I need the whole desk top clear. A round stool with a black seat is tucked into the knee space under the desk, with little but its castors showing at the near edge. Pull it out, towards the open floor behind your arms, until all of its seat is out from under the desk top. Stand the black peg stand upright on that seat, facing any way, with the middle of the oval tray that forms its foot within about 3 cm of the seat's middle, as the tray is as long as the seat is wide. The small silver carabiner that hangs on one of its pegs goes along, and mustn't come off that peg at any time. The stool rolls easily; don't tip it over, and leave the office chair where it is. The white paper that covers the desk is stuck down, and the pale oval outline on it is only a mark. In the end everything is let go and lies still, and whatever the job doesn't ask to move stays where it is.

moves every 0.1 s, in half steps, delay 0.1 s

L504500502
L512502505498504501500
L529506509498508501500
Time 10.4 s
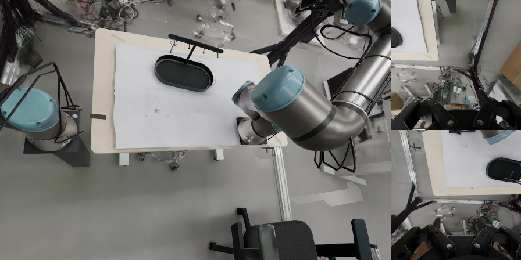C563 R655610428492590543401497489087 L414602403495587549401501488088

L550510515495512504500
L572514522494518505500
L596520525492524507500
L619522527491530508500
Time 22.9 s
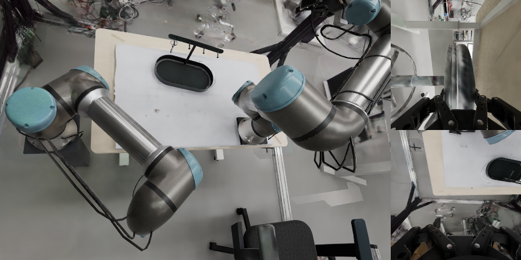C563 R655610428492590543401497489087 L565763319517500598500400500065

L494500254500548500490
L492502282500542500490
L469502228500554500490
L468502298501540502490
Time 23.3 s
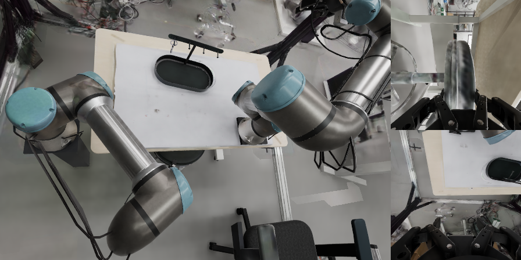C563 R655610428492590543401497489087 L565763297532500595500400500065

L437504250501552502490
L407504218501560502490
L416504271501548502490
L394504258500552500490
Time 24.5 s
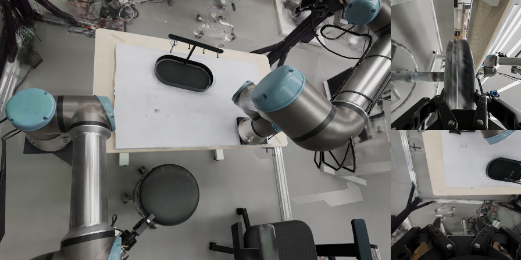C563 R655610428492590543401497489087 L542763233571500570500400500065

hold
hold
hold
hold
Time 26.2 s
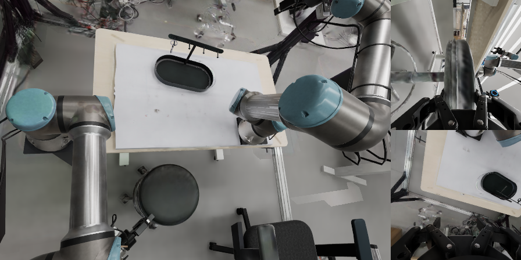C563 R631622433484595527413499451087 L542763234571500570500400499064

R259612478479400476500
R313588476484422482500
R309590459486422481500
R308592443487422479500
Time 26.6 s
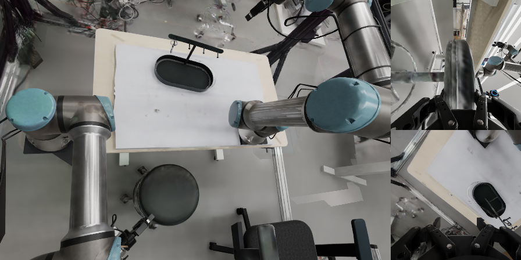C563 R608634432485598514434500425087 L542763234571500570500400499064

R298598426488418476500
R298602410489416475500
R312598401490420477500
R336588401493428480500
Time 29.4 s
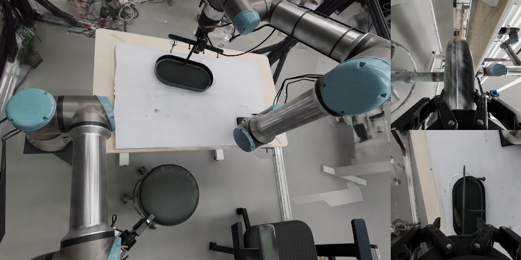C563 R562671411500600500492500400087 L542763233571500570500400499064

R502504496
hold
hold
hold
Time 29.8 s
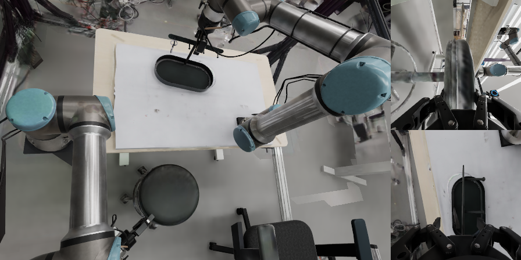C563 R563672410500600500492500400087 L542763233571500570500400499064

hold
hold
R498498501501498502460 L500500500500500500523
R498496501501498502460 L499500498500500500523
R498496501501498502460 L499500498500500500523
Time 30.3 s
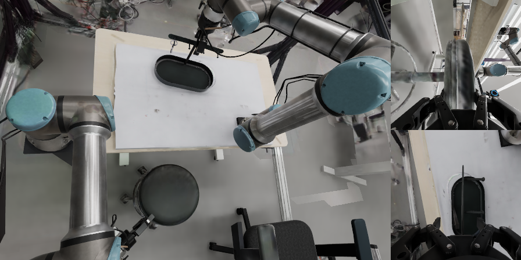C563 R563672410500600500493500400087 L542763233571500570500400499064

L497500497500500500523
R501500502500500500460 L488502489497500500520
R501500502500500500460 L480502480497500500505
R501500502500500500460 L474502473
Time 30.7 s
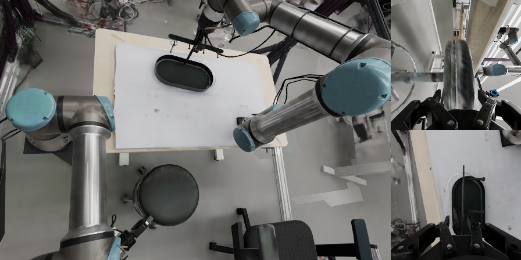C563 R562671410500600500493500400047 L541763233571500570500400499087

R501500502500500500460 L470502468
R500500500500500500460 L466502466
R500500500500500500468 L466502466
R502500499500500500482 L464504465
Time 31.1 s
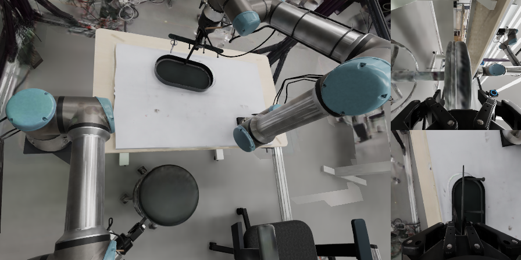C563 R563671410500600500494500400018 L538763229571500570500400500087

R502500499499500498482 L468504472
R502486499499500498482 L467486471
R500472500 L467468471
R500448500 L468448472
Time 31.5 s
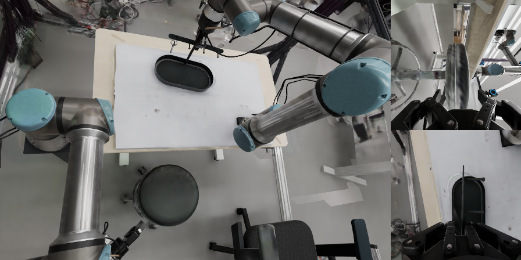C563 R563671410500600499493499400018 L534762225571500570500400500087

R495424504 L471430470
R495420507 L478432477
R495426504 L483438483
R495446504 L489458491
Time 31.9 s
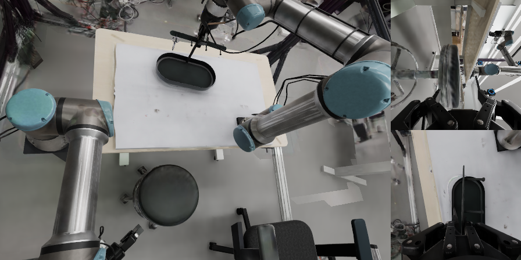C563 R563665410501600499493499400018 L531755222571500570500400500087

R495462504 L493474495
R495476504 L496486498
R495484504 L497494500
R495488504
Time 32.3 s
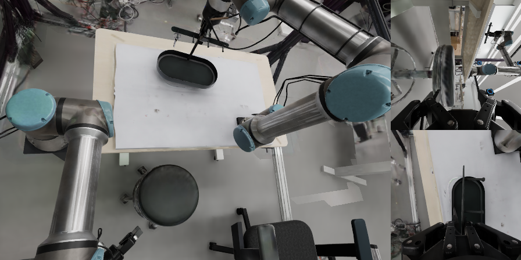C563 R563660410501600499493499400018 L529751221571500570500400500087

R495490504
R495492504
R497494503
R497496503
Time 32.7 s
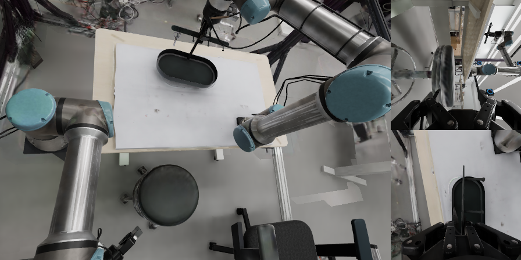C563 R563659410501600499493499400018 L529751221571500570500400500087

hold
hold
hold
hold
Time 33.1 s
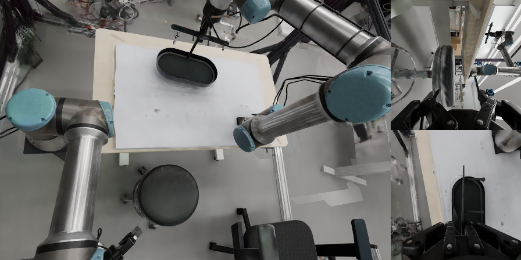C563 R562658410500600500494500400018 L529751221571500570500400500087

R502504499
R496504493500496500490
R480504477500486500490
R454504450500470500490
R425504414500450500490
R397504372500428500490
R375502331500408500490
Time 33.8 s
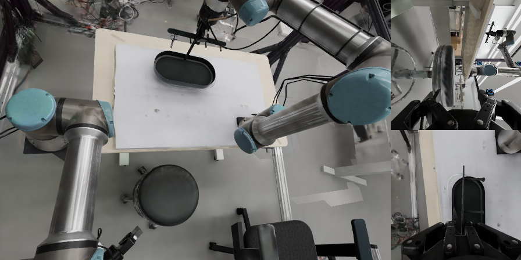C563 R556659403500600500508500400018 L529751221571500570500400500087

R362498289500388500490
R392498326500410500490
R393498294500398500490
R398500260500386500490
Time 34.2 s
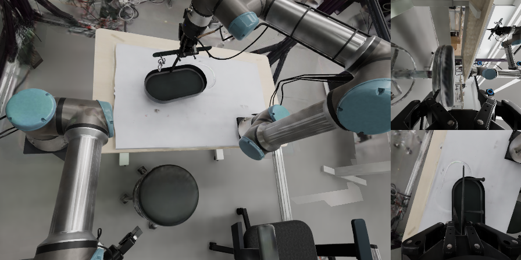C563 R541659381500600500547500412018 L529751221571500570500400500087

R421500301500408500490
R427500259500392500490
R438500223500378500490
R456500271500400500490
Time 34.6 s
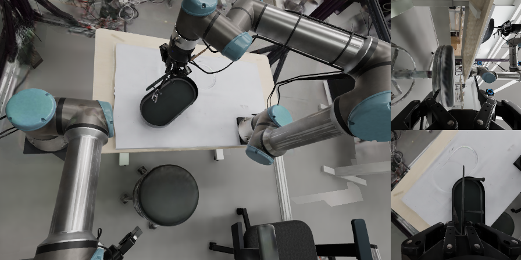C563 R532659357500600500577500436018 L529751221571500570500400500087

R470500233500386500490
R492500206500376500490
R500500262500400500490
R521500234500388500490
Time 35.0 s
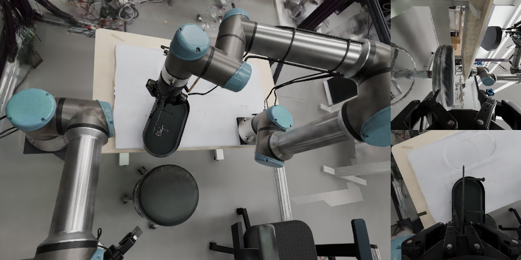C563 R527659325500600500598500479018 L529751221571500570500400500087

R546500220500382500490
R543502275500406500490
R564502259500398500490
R584502258500394500490
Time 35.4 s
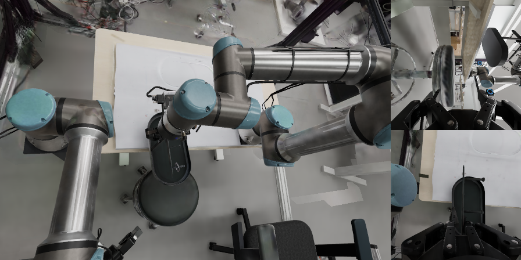C563 R531659294500600500597500524018 L529751221571500570500400500087

R571500309500416500490
R585500308500414500490
R594500318500416500490
R599502327500420500490
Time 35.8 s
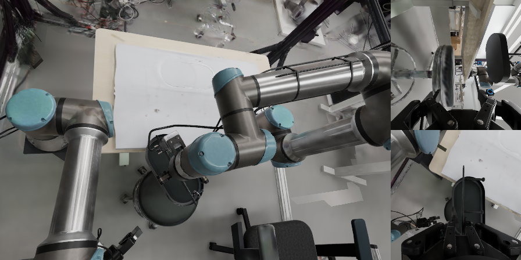C563 R541659266500600500578500562018 L529751221571500570500400500087

R593502348500428500490
R575502385500444500490
R551500424500464500490
R530500458500478500490
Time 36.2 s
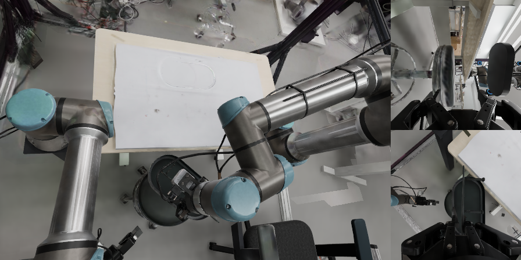C563 R551659249500600500558500581018 L529751221571500570500400500087

R516500478500488500490
R508500491
R503500495
hold
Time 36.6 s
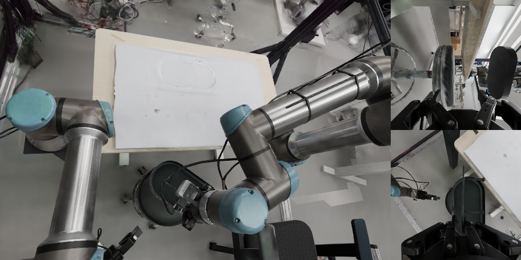C563 R553659246500600500554500584018 L529751221571500570500400500087

hold
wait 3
R496516498
R488560495
R478620490
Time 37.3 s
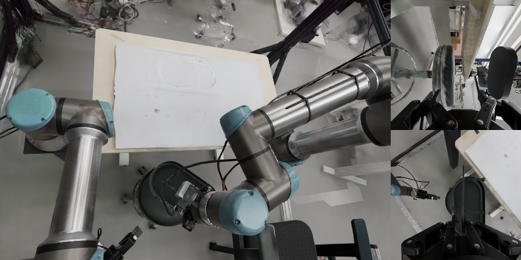C563 R553659246500600500554500584018 L529751221571500570500400500087

R478688490
R485744495
R492702497
R507716505
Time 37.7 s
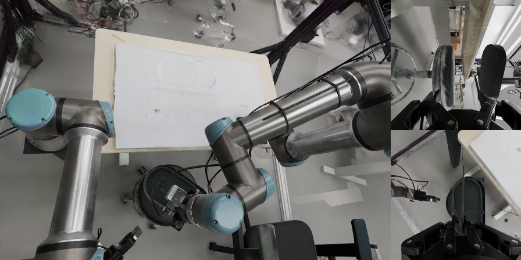C563 R549682244499600500554501584018 L529751221571500570500400500087

R520712511
R530704516
R531670518
R526618515
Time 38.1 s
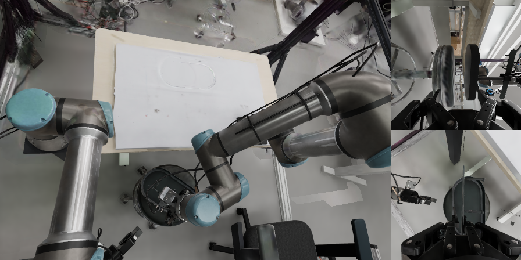C563 R550703244499600500554501584018 L529751221571500570500400500087

R520572511
R515538508
R511520506
R507512505
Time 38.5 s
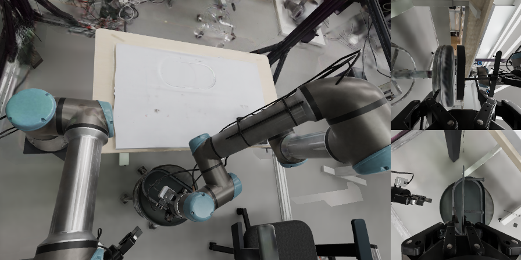C563 R552713246499600500554501584018 L529751221571500570500400500087

R507508505
R505506503
R505504503
R503500503
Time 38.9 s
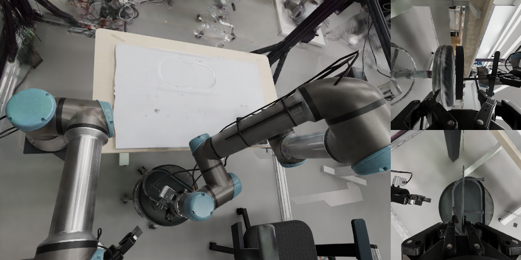C563 R553714246500600500554500584018 L529751221571500570500400500087

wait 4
R499498498
R497498497
hold
hold
hold
R499502498
R499504498
R499506498
R499508498
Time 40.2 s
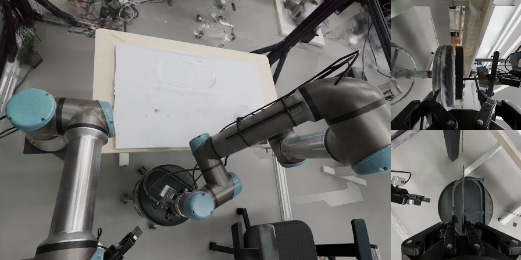C563 R553715246500600500554500584018 L529751221571500570500400500087

R500510500
R500510500
R500510500
R500510500
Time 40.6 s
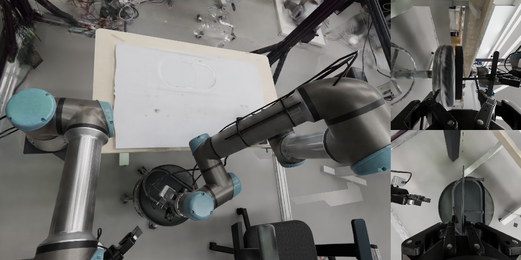C563 R553715246500600500554500584018 L529751221571500570500400500087

R501510502
R501510502
R503510500
R503510500
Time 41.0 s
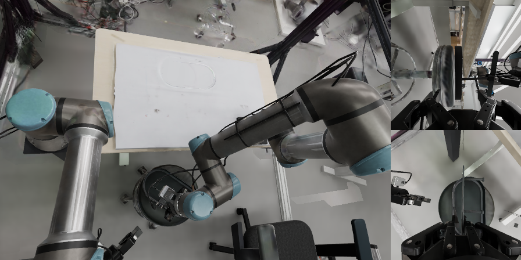C563 R553716246499600500554501584018 L529751221571500570500400500087

R504510502
R504512502
R500500500
hold
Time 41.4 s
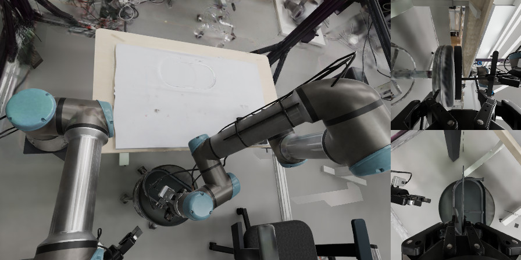C563 R553716246499600500554501584018 L529751221571500570500400500087

hold
hold
hold
hold
hold
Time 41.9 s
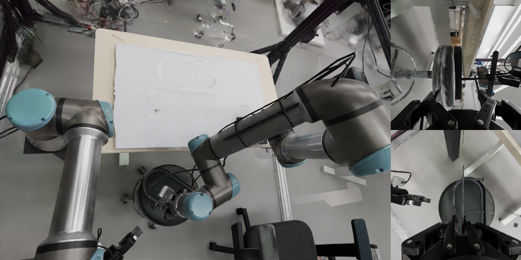C563 R553716246500600500554500584018 L529751221571500570500400500087

hold
R500502500498500501540
R500500500498500501540
R500500500498500501540
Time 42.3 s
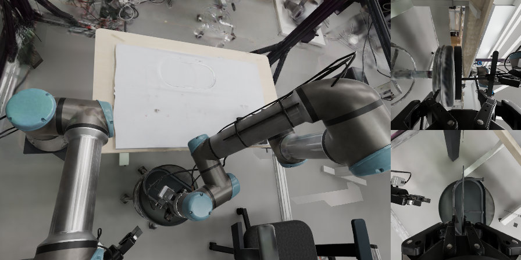C563 R553716246500600500554500584018 L529751221571500570500400500087

R501500502498500501540
R503482503500500500540
R504464505500500500540
R503424503502500499534
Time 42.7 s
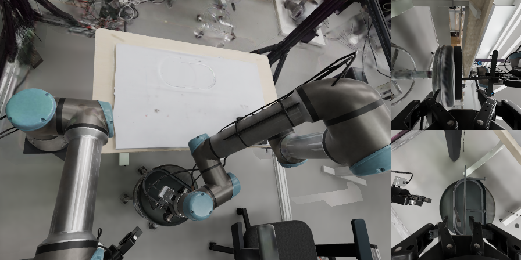C563 R552715246499600499554501584058 L529751221571500570500400500087

R503392503502500499530
R500374500500500500529
R496366498500500500520
R496396498500500500505
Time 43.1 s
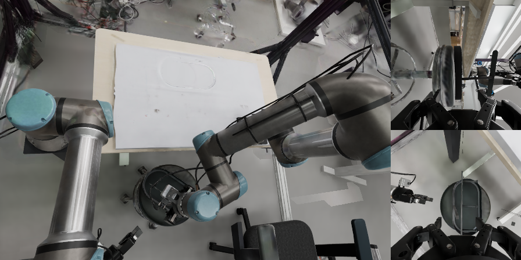C563 R553702246499600499554501584088 L529751221571500570500400500087

R496428498
R496458498
R496478498
R496488498
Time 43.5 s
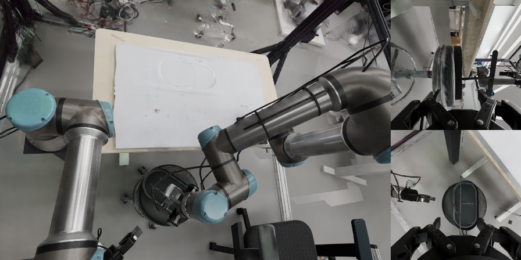C563 R553694246500600500554501584088 L529751221571500570500400500087

R496492498
hold
hold
hold
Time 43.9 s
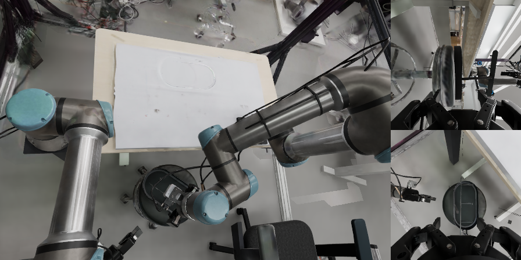C563 R553693246500600499554501584088 L529751221571500570500400500087

R501504502
R501504502
R501504502
R501504502
R504504502
R504506502
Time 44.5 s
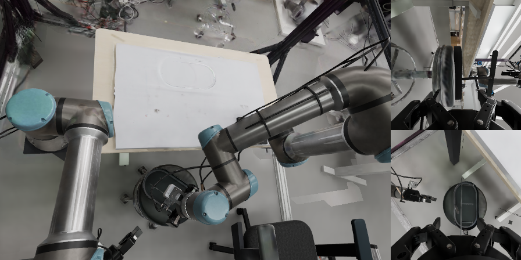C563 R552693246499600499554501584088 L529751221571500570500400500087

R504506502
R504504502
hold
hold
hold
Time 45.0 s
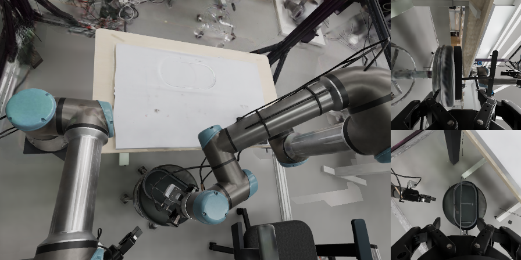C563 R553694246499600499554501584088 L529751221571500570500400500087

hold
hold
hold
hold
